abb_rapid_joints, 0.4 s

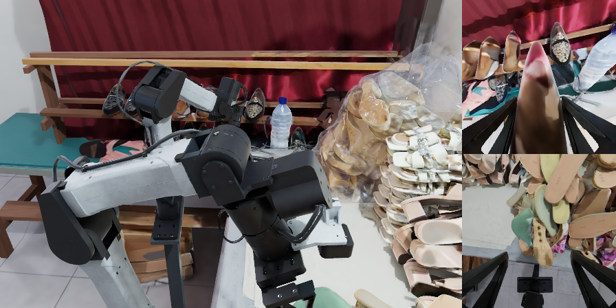R joints -12 76 97 -85 -7 -10, 269 -268 305, 45 2 -89, 0 -100 -3, 98. L joints 54 83 47 1 -26 -8, 181 602 158, 8 85 -52, 97 -18 -14, 66. Camera 159 -651 763, 2 85 -52, 100 -3 0
T_ROB_R: MoveAbsJ [-12.3,76.1,97.1,-84.7,-6.8,-10.4], vmax, fine, tool0;
T_ROB_R: g_MoveTo 98.2;
T_ROB_L: MoveAbsJ [54.0,83.4,47.4,0.8,-25.8,-7.9], vmax, fine, tool0;
T_ROB_L: g_MoveTo 66.4;

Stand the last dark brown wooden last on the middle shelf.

T_ROB_L: MoveAbsJ [54.2,82.5,47.9,8.9,-20.5,-7.4], vmax, fine, tool0;
T_ROB_L: g_MoveTo 25.8;
